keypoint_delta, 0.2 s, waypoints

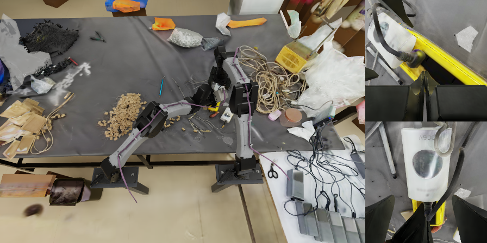R 209 826 658, 11 96 24, 93 -2 -36, 78. L 190 858 604, 74 42 53, 34 45 -83, 0. Camera 897, -1 89 46, 100 1 0

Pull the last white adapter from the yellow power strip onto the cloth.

R506513500498501490490503493 L498513500498504499498504499
